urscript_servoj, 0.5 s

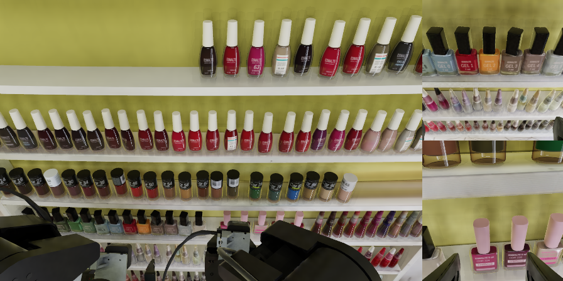R joints 39 141 46 83 41 8, 427 -46 -58, 99 -5 -15, -5 -100 -1, 51. L joints -22 129 17 89 -20 -9, 357 170 -69, 93 0 -37, 0 -100 0, 97. Camera 66 -16 503, 77 3 -63, 2 -100 -1
servoj([0.6784, 2.4681, 0.8045, 1.4538, 0.7225, 0.1458]) # right
rq_move(123) # right
servoj([-0.3811, 2.2509, 0.2891, 1.5519, -0.3494, -0.1501]) # left
rq_move(3) # left

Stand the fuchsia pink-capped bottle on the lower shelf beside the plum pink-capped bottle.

servoj([0.5383, 2.2875, 0.4664, 1.5147, 0.4915, 0.1832]) # right
rq_move(0) # right
rq_move(1) # left
